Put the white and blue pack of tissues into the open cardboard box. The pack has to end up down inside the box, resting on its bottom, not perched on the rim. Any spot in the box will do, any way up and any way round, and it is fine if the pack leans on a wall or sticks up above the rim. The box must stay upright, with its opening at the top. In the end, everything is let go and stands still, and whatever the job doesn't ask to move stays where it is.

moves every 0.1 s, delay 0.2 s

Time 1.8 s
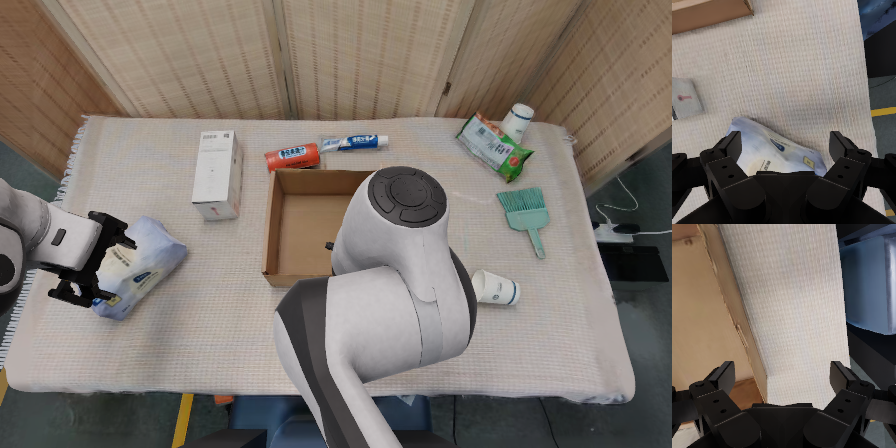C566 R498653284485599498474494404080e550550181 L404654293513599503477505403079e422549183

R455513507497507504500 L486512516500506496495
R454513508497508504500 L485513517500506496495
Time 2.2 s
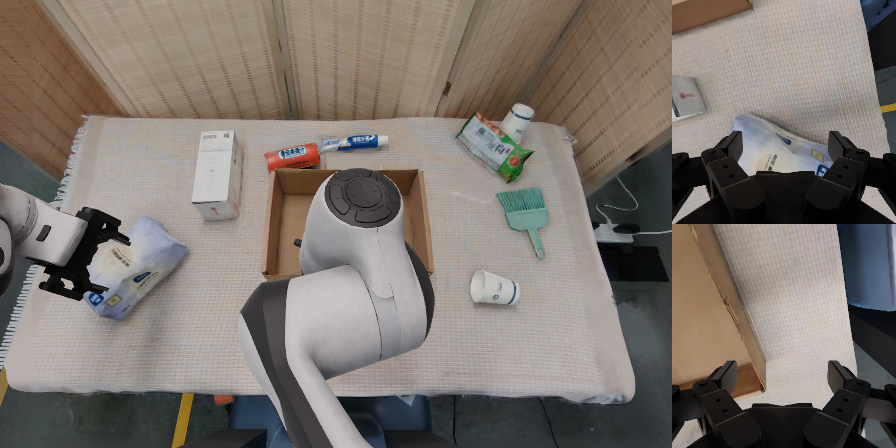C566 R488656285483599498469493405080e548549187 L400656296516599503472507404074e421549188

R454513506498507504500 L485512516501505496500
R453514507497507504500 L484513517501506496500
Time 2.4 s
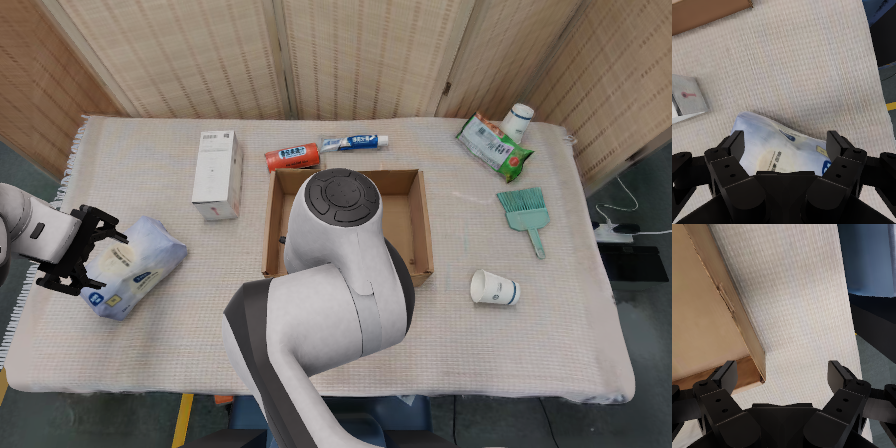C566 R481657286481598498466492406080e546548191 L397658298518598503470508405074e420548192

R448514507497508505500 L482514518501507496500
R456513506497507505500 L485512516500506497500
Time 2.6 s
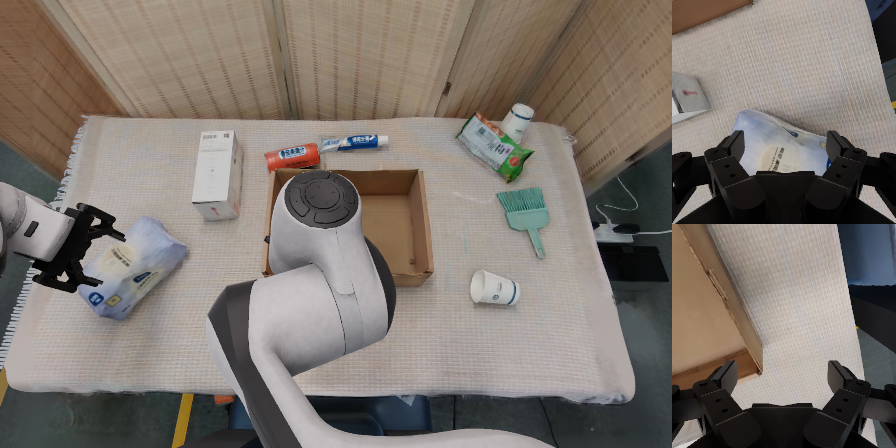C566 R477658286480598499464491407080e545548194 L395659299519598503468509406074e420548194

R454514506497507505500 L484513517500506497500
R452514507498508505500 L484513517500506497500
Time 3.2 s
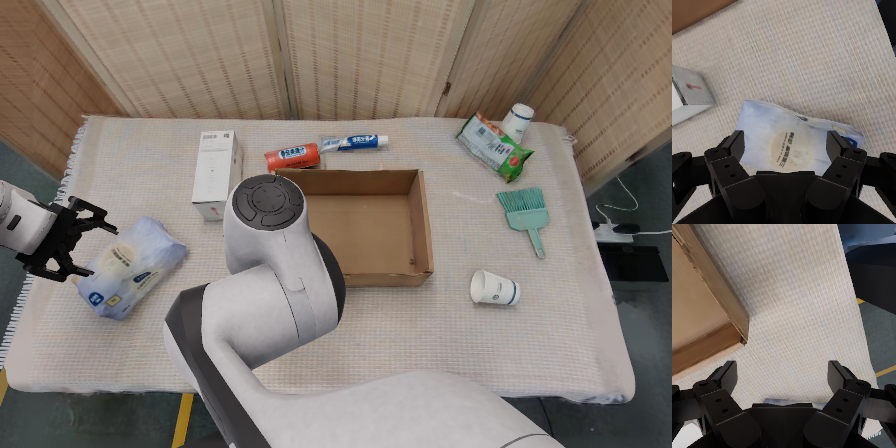C566 R457662288474597499455487412080e541549206 L387663305523597504461513409074e419549205

R450516509498508503500 L482513516500507495500
R458514508498506503500 L485512512499506496500
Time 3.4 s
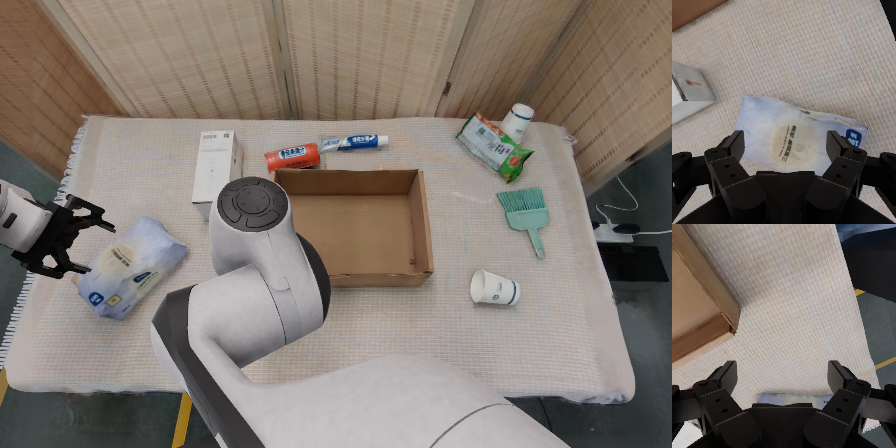C566 R452663288472596499452485413080e539550210 L385664307525597505459515410074e419549209

R456515508498506503496 L484512512498506496494
R454515509498507503500 L483512513499507496494
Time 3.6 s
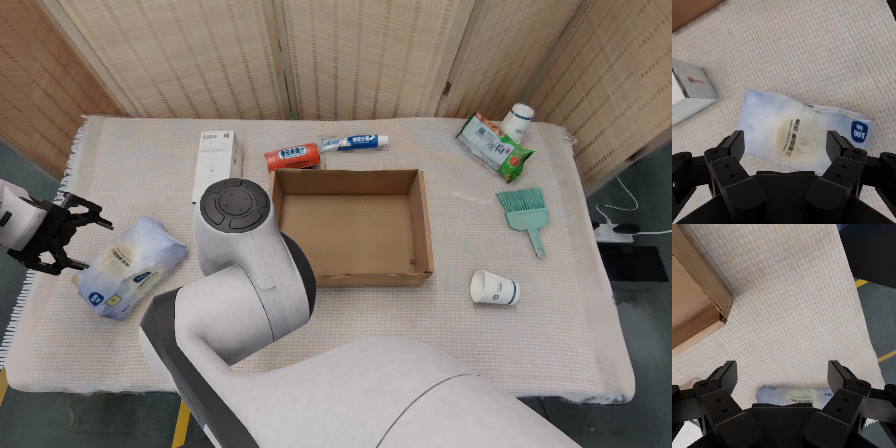C566 R446664289471596499450484415079e537551214 L383665309526596504456516411073e418550213

R448516509499508503500 L481513515499507495500
R456514507499506503500 L483511512499506496500
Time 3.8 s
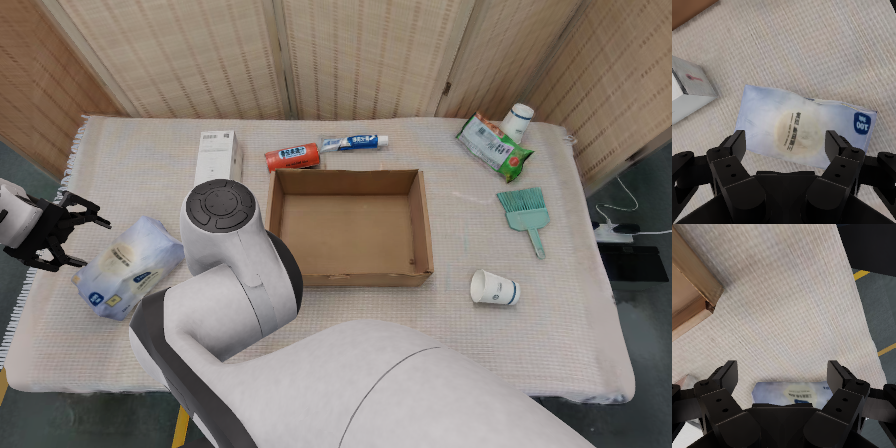C566 R440665290470595499447483417075e535553218 L381666311528596504454517413068e418551217

R455516507499506503500 L482512512499506496500
R454516508498507503500 L482513512499506496500
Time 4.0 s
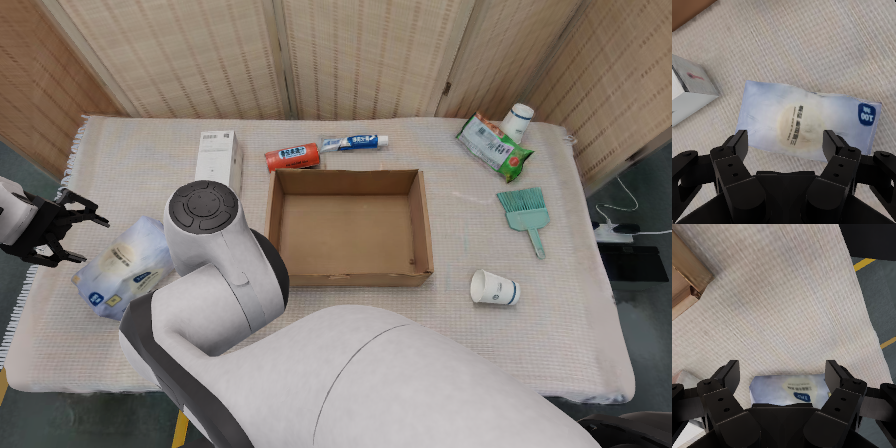C566 R434667290469595500445482418075e533555222 L378668312529596504452518414068e418552220

R449517510498508504500 L480513513499507495500
R458515509499507503500 L483512511499505495500
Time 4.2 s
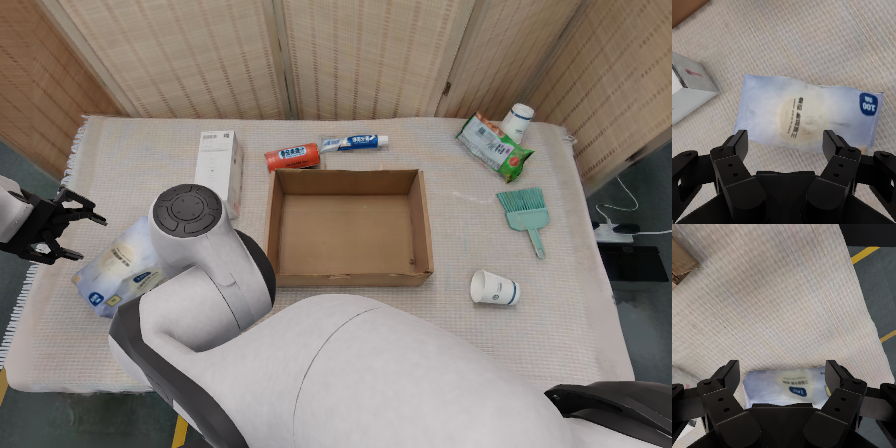C566 R430668290468595500444481420075e532556225 L377669314530595504450519415068e418553223

R456516510499507503500 L482512512499506495500
R457516511499507503500 L482512512499506495500
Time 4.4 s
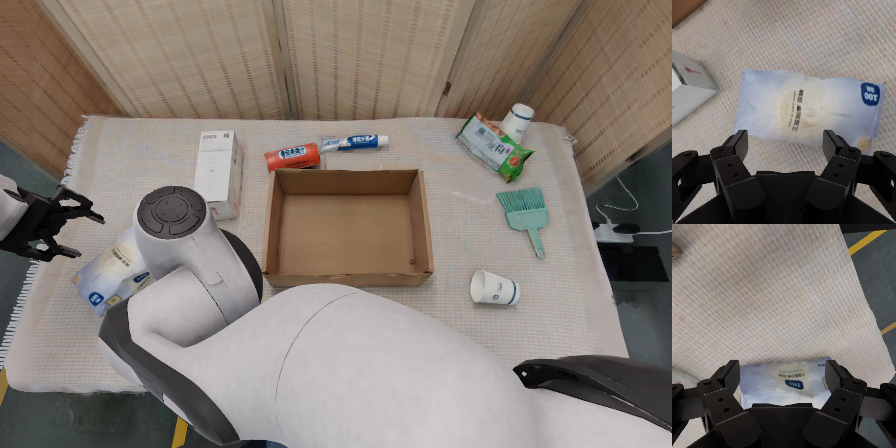C566 R422669291466594500441479422075e528559229 L374670315532595503448520417068e417555228

R457515511499507503500 L483512512499506496500
R460515510500506503500 L485512512499505496500
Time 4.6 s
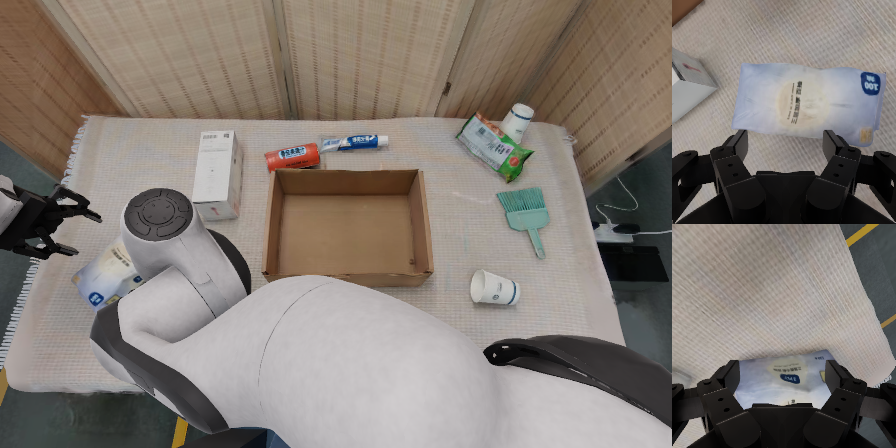C566 R417670291464593501439477424075e526561231 L371671317533594502446521418068e416556231

R470513509500504502500 L490510510499504496500
R475512508500504501500 L492509509499504496500
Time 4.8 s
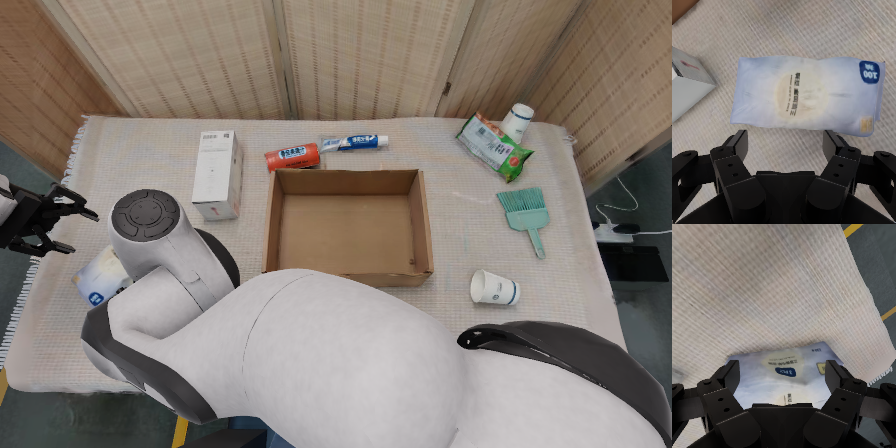C566 R412671292463593501438476426075e523563233 L369672318534594502445521419068e415558234

R478511508500504501500 L494507508500504496500
R480509508501504501500 L494506507500503496500
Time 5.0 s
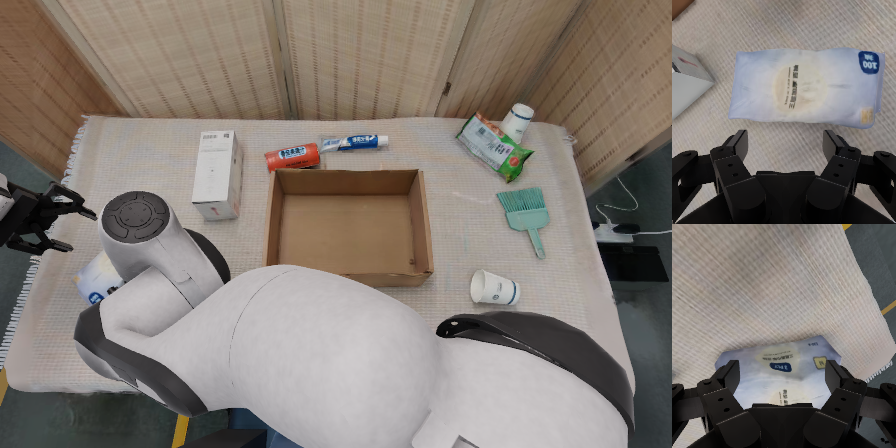C566 R410672292463593501437475426075e521564234 L368673319534594501444521420068e415559236

R481509507501503501500 L495506506500503497500
R482509506501503501500 L496506505499503497500
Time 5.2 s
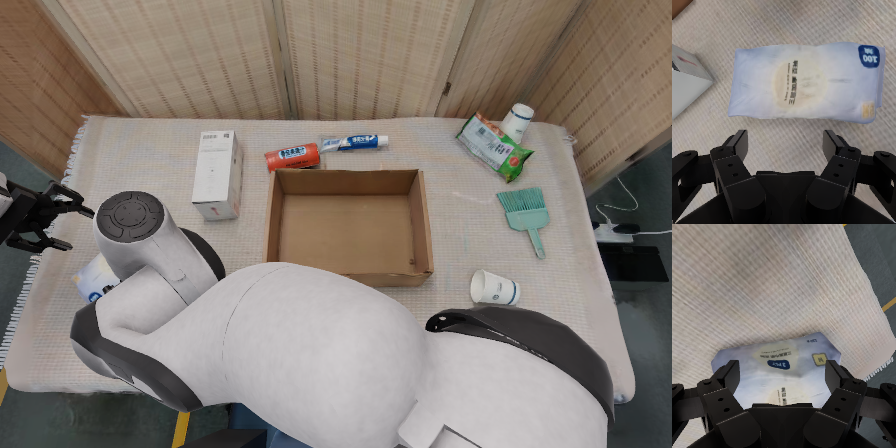C566 R407673293462593501436475428075e520566235 L367674320535594501443522421068e414560237

R483509506501503501500 L497506505499502497500
R484509506501503501500 L497506505499502496500
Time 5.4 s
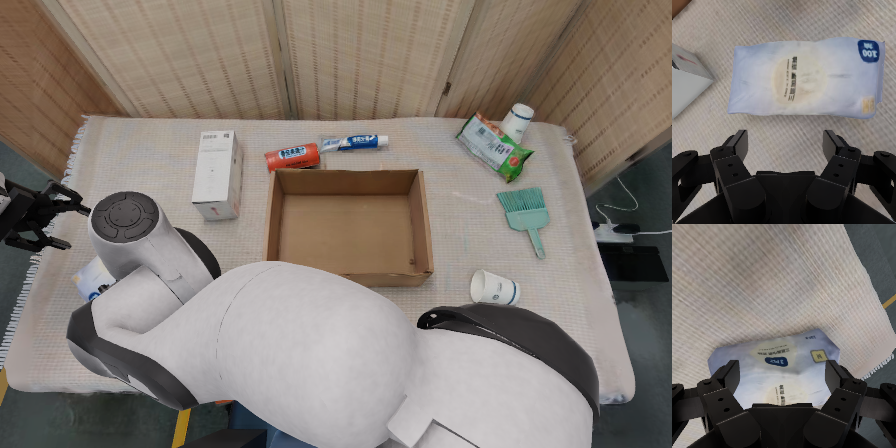C566 R406673293462592501436475428075e519567236 L366674320535594501443522421068e414560238

R484509506 L497506505500502496500
R487509505 L497506504500502497500
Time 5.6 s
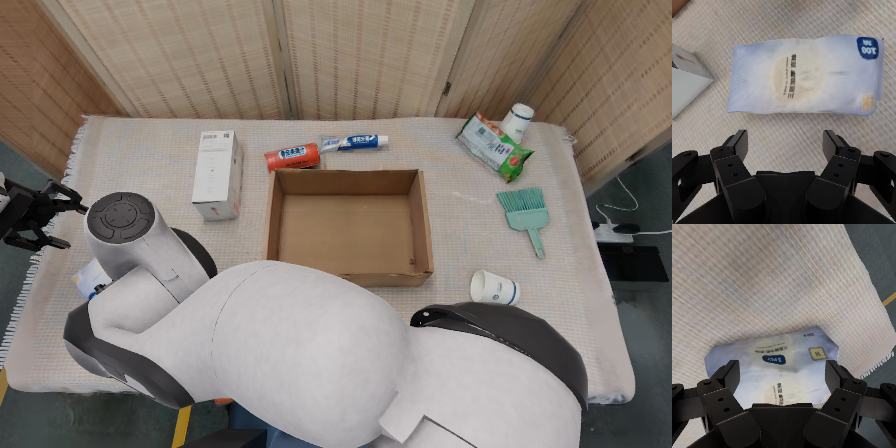C566 R404673293461592502435474429075e518568236 L366674320536593501442523422068e414561239

R490508505 L498505503500502497500
R493507505 L500504502499501497500
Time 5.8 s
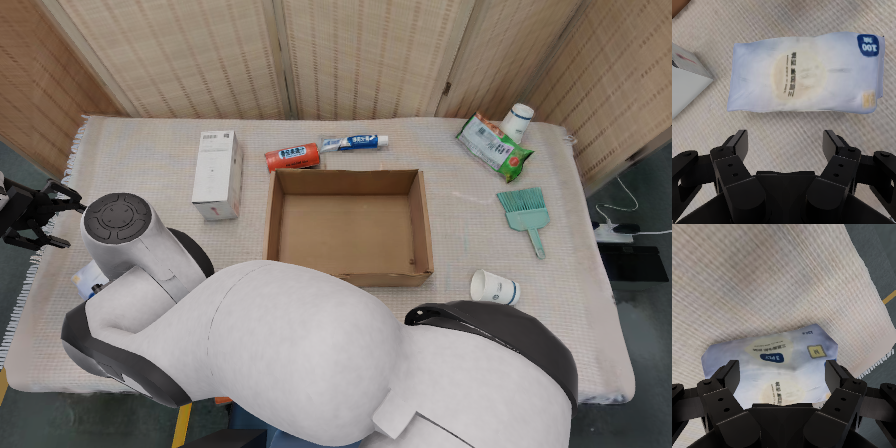C566 R403674293461592502435474429075e517568237 L365674321536593501442523422068e413561239

R494507505 L501503502499501497500
R495506505 L501503502499501497500
